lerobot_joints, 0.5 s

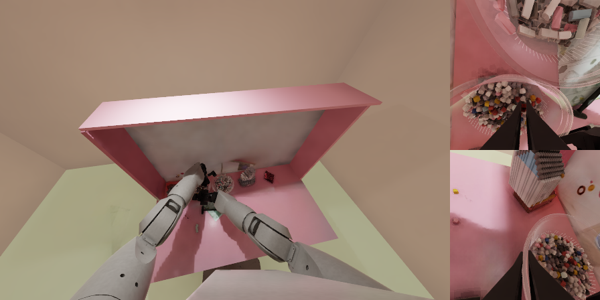R joints -28 9 60 25 15 18 20, 512 273 65, 22 79 -57, 94 -2 33, 7. L joints 33 15 -39 -37 -33 35 61, 607 217 65, -10 -6 -99, -86 -50 12, 7. Torso joints -30. Base. Camera 159 59 1003, 66 0 -75, 0 -100 0
{"right_j1.pos": -28.3, "right_j2.pos": 9.1, "right_j3.pos": 59.7, "right_j4.pos": 25.2, "right_j5.pos": 15.2, "right_j6.pos": 18.1, "right_j7.pos": 20.2, "right_grip.pos": 8, "left_j1.pos": 33.0, "left_j2.pos": 15.1, "left_j3.pos": -39.0, "left_j4.pos": -37.2, "left_j5.pos": -32.7, "left_j6.pos": 34.7, "left_j7.pos": 61.5, "left_grip.pos": 8, "t1.pos": -30.0, "forward.pos": 0.0, "left.pos": 0.0, "turn_left.pos": 0.0}

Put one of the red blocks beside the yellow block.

{"right_j1.pos": -28.3, "right_j2.pos": 8.9, "right_j3.pos": 59.9, "right_j4.pos": 25.6, "right_j5.pos": 15.4, "right_j6.pos": 17.1, "right_j7.pos": 20.5, "right_grip.pos": 2, "left_j1.pos": 31.9, "left_j2.pos": 19.6, "left_j3.pos": -39.6, "left_j4.pos": -46.5, "left_j5.pos": -33.5, "left_j6.pos": 38.8, "left_j7.pos": 66.0, "left_grip.pos": 2, "t1.pos": -30.0, "forward.pos": 0.0, "left.pos": 0.0, "turn_left.pos": 0.0}
